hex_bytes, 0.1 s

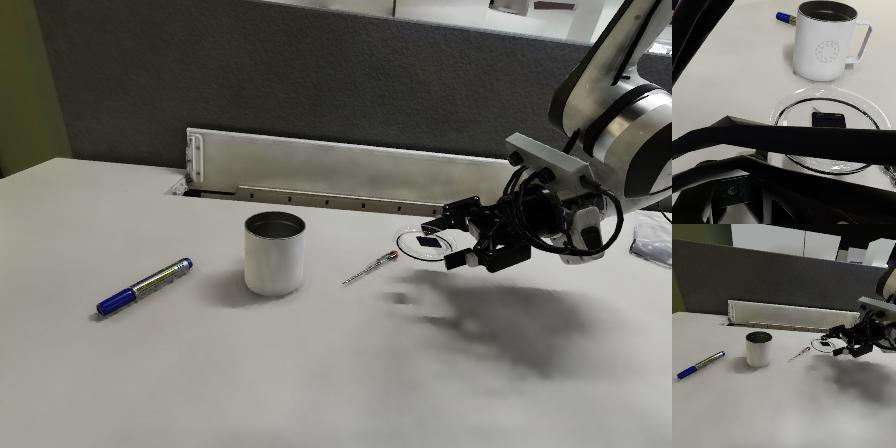R 168 230 415, -91 40 -11, -13 -3 99, 83. Camera 311, 5 45 89, 99 -11 0

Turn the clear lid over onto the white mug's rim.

8DC7CA8B2749838851388
